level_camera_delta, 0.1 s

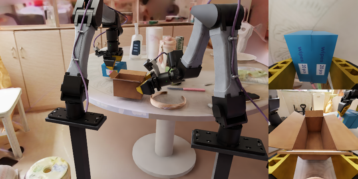R 31 361 865, -91 34 23, 24 -2 97, 72. L -106 348 1097, 3 100 5, 34 -6 94, 66. Camera 430, 0 41 91, 100 0 0

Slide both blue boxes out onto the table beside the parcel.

R502517492495498498461 L494519486492501503460
